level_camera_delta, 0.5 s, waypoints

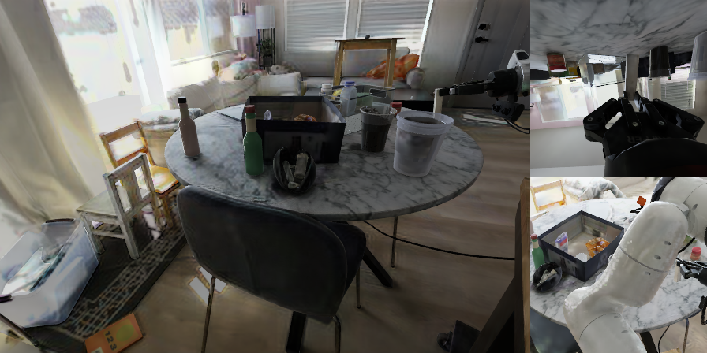R 538 188 829, -92 20 35, -38 -13 -92, 21. Camera 332, -2 49 87, 100 4 0

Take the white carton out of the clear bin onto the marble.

R529533491519486509499
